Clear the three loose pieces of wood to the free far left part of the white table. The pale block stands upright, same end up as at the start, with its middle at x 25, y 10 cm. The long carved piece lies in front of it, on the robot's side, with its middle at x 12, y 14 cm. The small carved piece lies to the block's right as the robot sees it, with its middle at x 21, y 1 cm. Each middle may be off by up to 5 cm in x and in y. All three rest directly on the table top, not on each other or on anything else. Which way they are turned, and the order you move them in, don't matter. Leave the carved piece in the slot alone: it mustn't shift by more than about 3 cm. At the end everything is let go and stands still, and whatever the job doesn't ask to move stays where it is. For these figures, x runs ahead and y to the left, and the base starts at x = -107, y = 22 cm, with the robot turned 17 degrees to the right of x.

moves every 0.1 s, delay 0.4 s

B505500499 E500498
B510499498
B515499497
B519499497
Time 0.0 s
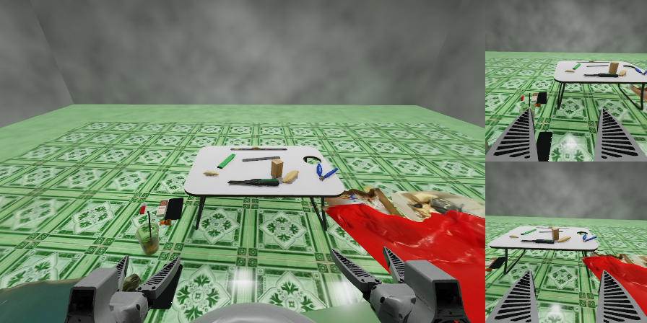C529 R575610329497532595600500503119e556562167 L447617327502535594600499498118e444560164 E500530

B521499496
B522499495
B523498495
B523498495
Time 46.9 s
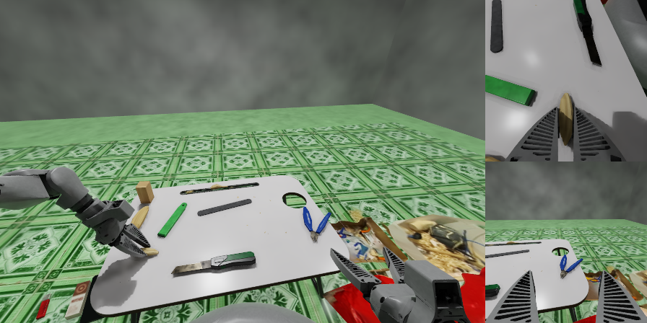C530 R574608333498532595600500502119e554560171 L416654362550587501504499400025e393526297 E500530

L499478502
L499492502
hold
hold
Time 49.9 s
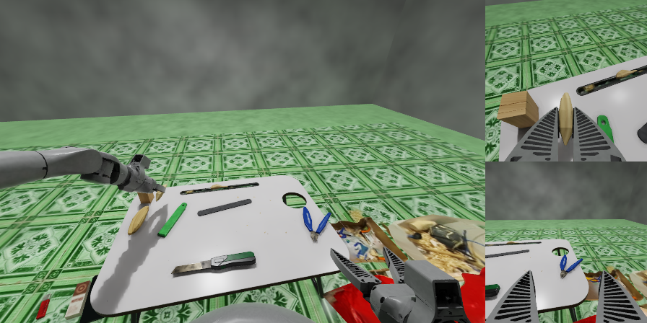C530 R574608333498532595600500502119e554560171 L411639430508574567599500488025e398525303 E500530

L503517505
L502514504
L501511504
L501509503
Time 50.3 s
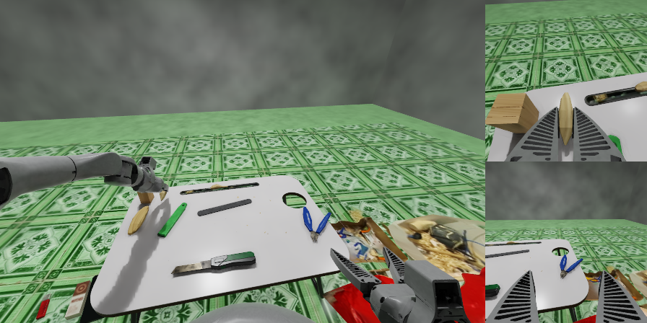C530 R574608333498532595600500502119e554560171 L411645437501573569600500498025e405530309 E500530

L501507503
L501506502
L501505502
L501505502
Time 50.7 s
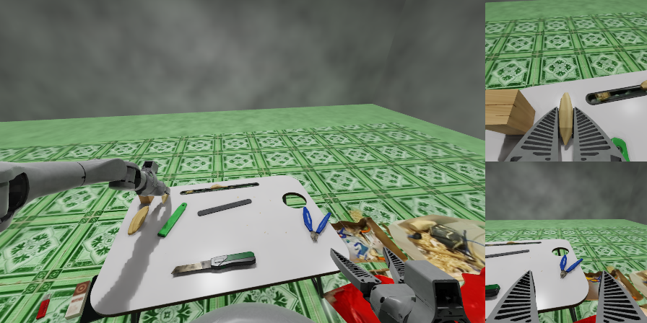C530 R574608333498532595600500502119e554560171 L412649438501573568600500498025e408533311 E500530

L501505503
L501504502
L501503501500500500533
L501502500500500500533
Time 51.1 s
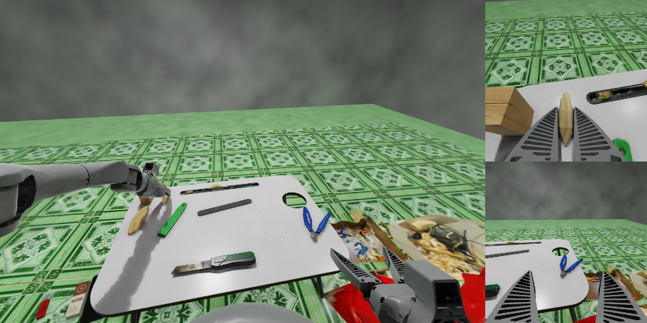C530 R574608333498532595600500502119e554560171 L412651438501573568600500498025e409535312 E500530

L501501500500500500519
hold
hold
hold
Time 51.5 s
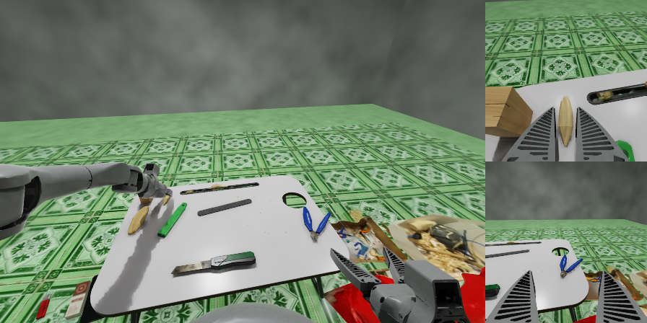C530 R574608333498532595600500502119e554560171 L412652439501573569600500499054e410536313 E500530

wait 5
L500490491
L500480482
L497468473
L496463465
L496463460
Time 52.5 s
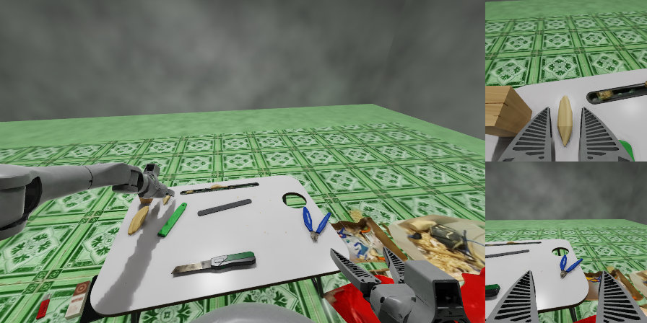C530 R574608333498532595600500502119e554560171 L413652438501573568600500498056e407534310 E500530

L497466458
L497476467
L497485478e485497474
L498491484e490500482
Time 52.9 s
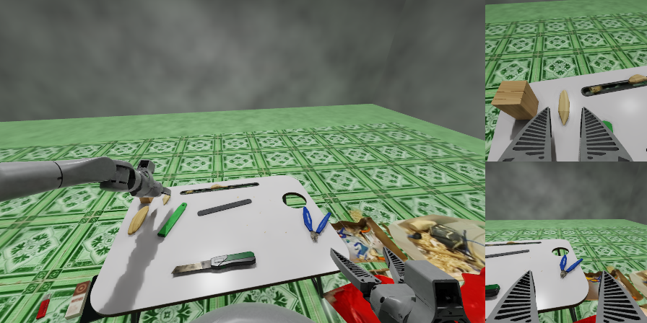C530 R574608333498532595600500502119e554560171 L413639425501573569600500498056e395527299 E500530

L497499484
L498498487
L499496491
L499496493
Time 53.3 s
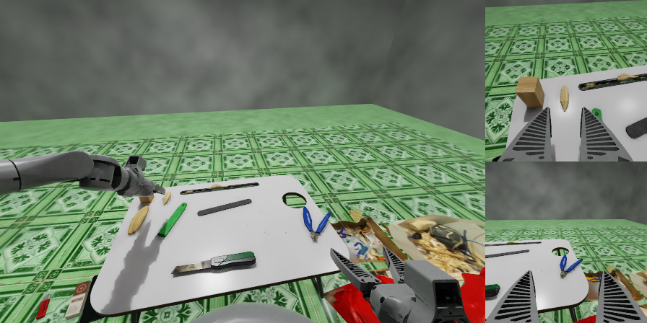C530 R574608333498532595600500502119e554560171 L412631415501572569600500498056e387523288 E500530

L499496494
L499497495
L499497495
L499496495
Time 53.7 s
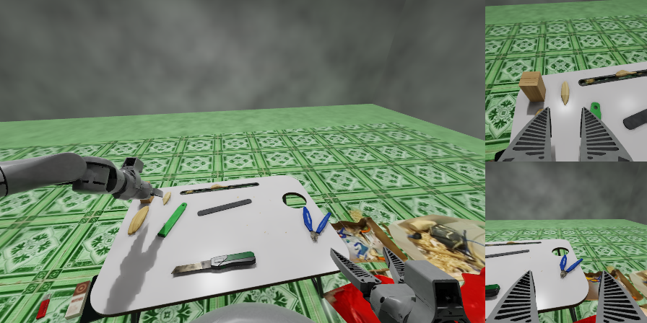C530 R574608333498532595600500502119e554560171 L412630411501573569600500498056e386523284 E500530

L500497496
L500498498
hold
hold
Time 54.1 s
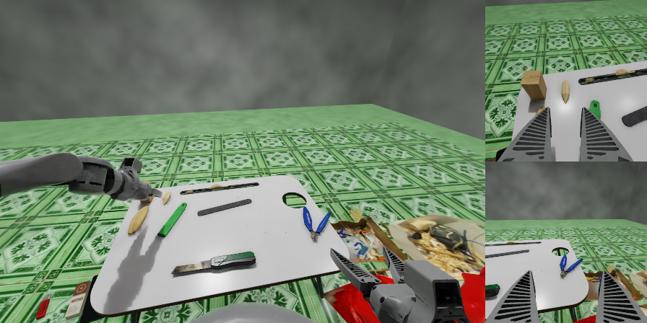C530 R574608333498532595600500502119e554560171 L412629410501573569600500498056e385522282 E500530

hold
hold
hold
hold
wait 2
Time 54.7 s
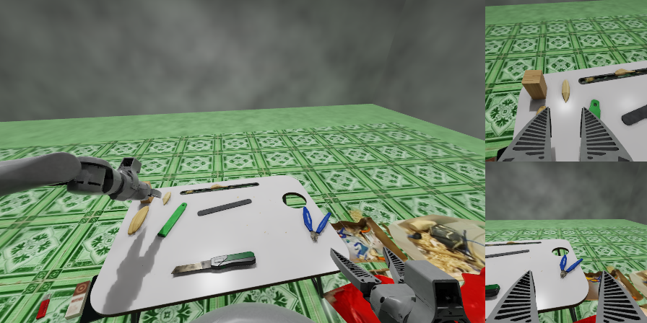C530 R574608333498532595600500502119e554560171 L412629409501573569600500498056e385522282 E500530

hold
hold
hold
hold
